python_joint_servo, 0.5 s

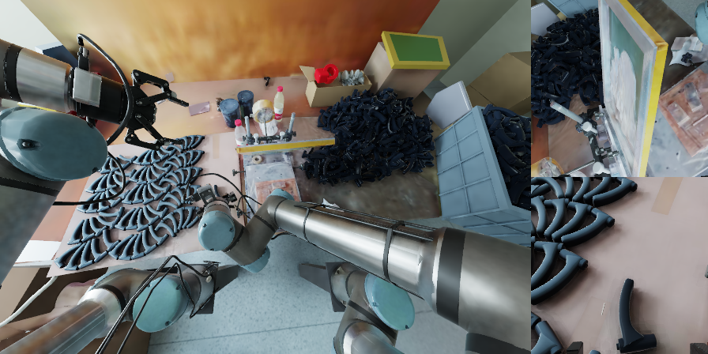R joints 143 -76 121 -169 -104 -160, 310 220 153, 51 28 -81, 48 -88 0, 76. L joints 84 -113 108 -112 -130 -79, 398 226 470, 28 -67 -68, -81 22 -55, 87. Camera 106 29 741, 46 -1 -89, -1 -100 0
right.servo_j([2.495, -1.322, 2.119, -2.950, -1.812, -2.792])
right.gripper.move(0.076)
left.servo_j([1.467, -1.979, 1.892, -1.954, -2.265, -1.387])
left.gripper.move(0.087)

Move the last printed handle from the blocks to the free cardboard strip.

right.servo_j([2.541, -1.486, 2.183, -2.841, -1.837, -2.753])
right.gripper.move(0.088)
